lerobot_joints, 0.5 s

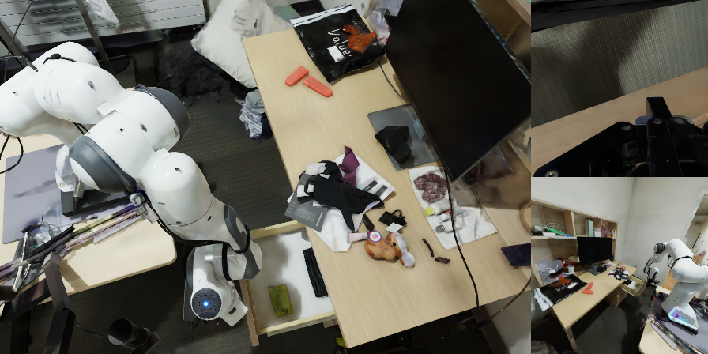R joints -52 61 -8 -108 48 151 -83, 249 -429 -120, 11 25 -96, 30 91 27, 0. Camera 308 -645 1024, 14 43 -89, 95 -30 0
{"j1.pos": -51.9, "j2.pos": 61.1, "j3.pos": -8.3, "j4.pos": -107.6, "j5.pos": 48.4, "j6.pos": 151.3, "j7.pos": -83.4, "grip.pos": 0}

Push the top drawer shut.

{"j1.pos": -51.3, "j2.pos": 66.6, "j3.pos": -7.4, "j4.pos": -101.6, "j5.pos": 48.8, "j6.pos": 151.4, "j7.pos": -82.0, "grip.pos": 1}
